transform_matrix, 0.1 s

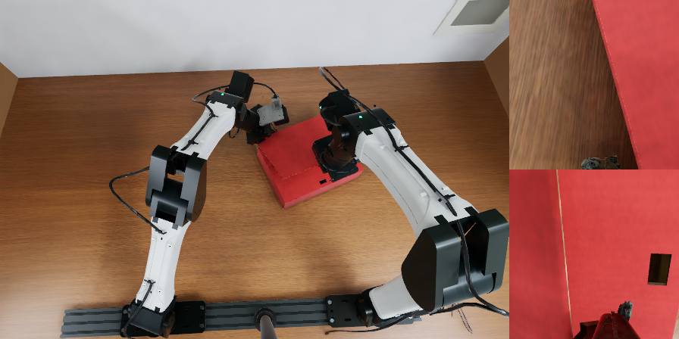R 337 -166 118, 11 4 -99, -93 -35 -11, 0. L 484 -47 38, 4 -66 -75, -99 -11 4, 0. Camera 68 20 797, 37 -1 -93, -4 -100 -1
right matrix: 0.353 -0.929 0.108 0.337 -0.936 -0.351 0.037 -0.166 0.004 -0.114 -0.993 0.118; gripper: 0.000
left matrix: 0.107 -0.993 0.043 0.484 -0.742 -0.108 -0.661 -0.047 0.662 0.039 -0.749 0.038; gripper: 0.000

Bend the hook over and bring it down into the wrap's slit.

right matrix: 0.354 -0.929 0.106 0.338 -0.935 -0.352 0.037 -0.166 0.003 -0.112 -0.994 0.115
left matrix: 0.107 -0.993 0.043 0.484 -0.742 -0.108 -0.661 -0.047 0.662 0.038 -0.749 0.038
